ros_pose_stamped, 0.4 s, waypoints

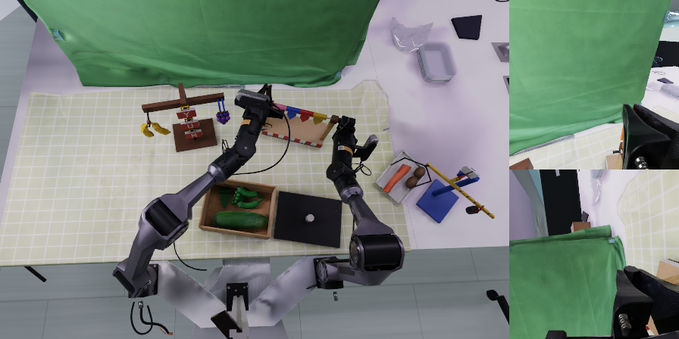R 449 -352 186, 90 -26 -34, -33 9 -94, 17. L 510 -98 279, 92 -36 -11, -36 -93 4, 6. Camera 22 1 1045, 30 -7 -95, -4 -100 6
right_pose: {position: {x: 0.4494, y: -0.3518, z: 0.1856}, orientation: {x: -0.495, y: 0.653, z: -0.461, w: 0.342}}
right_gripper: {position: 0.0167}
left_pose: {position: {x: 0.5104, y: -0.0975, z: 0.2795}, orientation: {x: 0.736, y: -0.124, z: 0.652, w: 0.138}}
left_gripper: {position: 0.0064}

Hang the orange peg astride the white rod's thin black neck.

right_pose: {position: {x: 0.4494, y: -0.3518, z: 0.1856}, orientation: {x: -0.495, y: 0.652, z: -0.461, w: 0.342}}
right_gripper: {position: 0.0106}
left_pose: {position: {x: 0.5118, y: -0.0981, z: 0.2727}, orientation: {x: 0.732, y: -0.110, z: 0.664, w: 0.109}}
left_gripper: {position: 0.0000}
